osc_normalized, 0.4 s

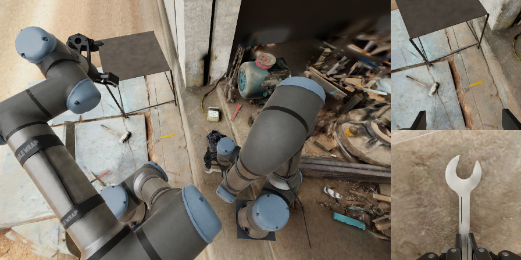R 253 -160 6, 0 -10 -99, 100 0 0, 12. L 373 340 515, 46 -1 -89, 0 -100 1, 87. Camera -121 -10 1073, 50 1 -87, 5 -100 2

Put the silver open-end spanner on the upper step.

[0.003, 0.001, -0.101, 0.000, 0.000, 0.000, 1.00, 0.000, 0.000, 0.000, 0.000, 0.000, 0.000, -0.99]
